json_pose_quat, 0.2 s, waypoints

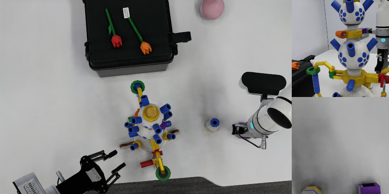R 309 -241 17, 0 -1 -100, -15 -99 1, 13. L 241 93 161, 51 -82 -27, -85 -52 -2, 29. Camera 160 27 977, 27 -1 -96, -5 -100 0
{"right": {"position": [0.309, -0.241, 0.017], "rotation": [0.003, 0.997, -0.077, 0.002], "gripper": 0.013}, "left": {"position": [0.241, 0.093, 0.161], "rotation": [0.286, 0.692, -0.395, 0.532], "gripper": 0.029}}

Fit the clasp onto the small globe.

{"right": {"position": [0.309, -0.238, 0.037], "rotation": [0.002, 0.997, -0.071, 0.001], "gripper": 0.000}, "left": {"gripper": 0.030}}
